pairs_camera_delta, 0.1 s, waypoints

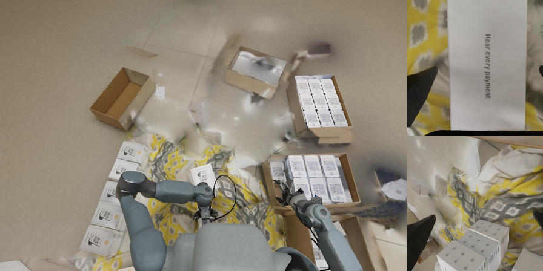R 391 294 1156, -31 -15 94, 20 96 22, 101. L 14 507 1243, 5 72 69, -99 11 -4, 101. Camera 1488, -1 -44 -90

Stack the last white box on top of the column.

R: position x=+0 y=+0 z=+0 rotation rx=+0.0 ry=+0.0 rz=+0.0 grip=+1 | L: position x=+0 y=+11 z=+21 rotation rx=+0.3 ry=+0.2 rz=-0.2 grip=+1
